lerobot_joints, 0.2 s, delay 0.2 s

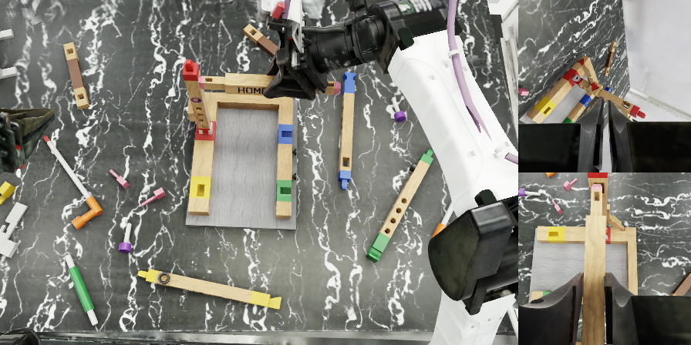R joints 19 121 117 -58 -55 -56, 413 -37 223, -1 86 -50, 100 0 -1, 20. L joints 5 60 55 -30 10 -80, 329 269 256, 81 -10 -57, 56 -13 82, 0. Camera 61 -27 803, 34 0 -94, 4 -100 2
{"right_j1.pos": 19.3, "right_j2.pos": 120.9, "right_j3.pos": 117.3, "right_j4.pos": -58.5, "right_j5.pos": -55.2, "right_j6.pos": -56.1, "right_grip.pos": 22, "left_j1.pos": 5.4, "left_j2.pos": 60.2, "left_j3.pos": 55.2, "left_j4.pos": -30.3, "left_j5.pos": 10.2, "left_j6.pos": -80.1, "left_grip.pos": 0}

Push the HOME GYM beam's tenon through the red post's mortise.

{"right_j1.pos": 19.7, "right_j2.pos": 122.0, "right_j3.pos": 119.2, "right_j4.pos": -58.9, "right_j5.pos": -55.7, "right_j6.pos": -56.0, "right_grip.pos": 8, "left_j1.pos": 5.4, "left_j2.pos": 60.2, "left_j3.pos": 55.2, "left_j4.pos": -30.3, "left_j5.pos": 10.2, "left_j6.pos": -80.1, "left_grip.pos": 0}
